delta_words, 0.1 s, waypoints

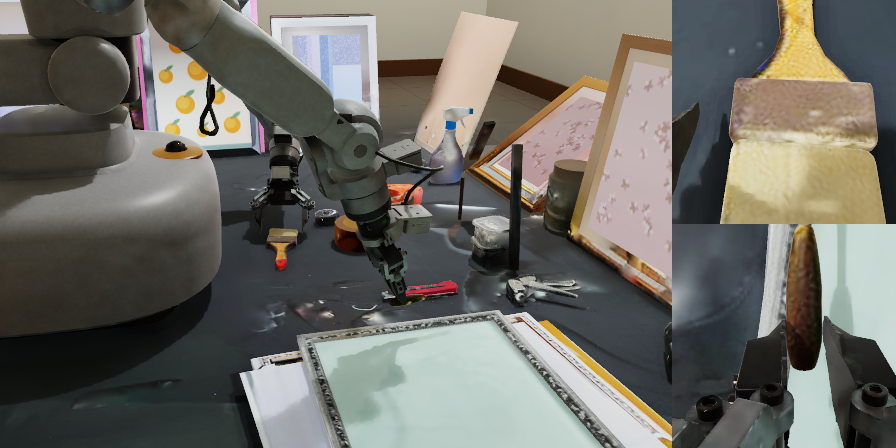R 100 491 897, 30 93 20, 36 8 -93, 15. L -124 574 1349, 1 64 -77, -100 1 0, 91. Camera 600, 0 38 93, 100 0 0

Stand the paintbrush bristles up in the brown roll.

R left 12 down 2 away 8 tipnear 1 ccw 2 close 15 L left 1 down 6 away 2 tipaway 0 open 1
